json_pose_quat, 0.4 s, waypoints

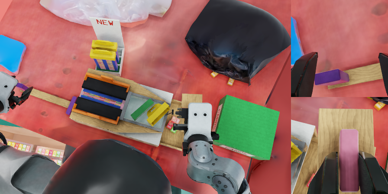R 271 -59 166, 68 28 -68, 42 -91 4, 14. L 133 421 107, 74 13 -66, -6 -97 -25, 53. Camera 115 -1 788, 22 11 -97, 46 -89 0
{"right": {"position": [0.271, -0.059, 0.166], "rotation": [0.069, -0.893, -0.205, -0.395], "gripper": 0.014}, "left": {"position": [0.133, 0.421, 0.107], "rotation": [0.105, -0.906, 0.080, -0.402], "gripper": 0.053}}

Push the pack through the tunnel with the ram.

{"right": {"position": [0.254, -0.073, 0.101], "rotation": [0.028, -0.944, -0.093, -0.316], "gripper": 0.000}, "left": {"position": [0.107, 0.457, 0.091], "rotation": [0.021, -0.939, -0.072, -0.336], "gripper": 0.054}}
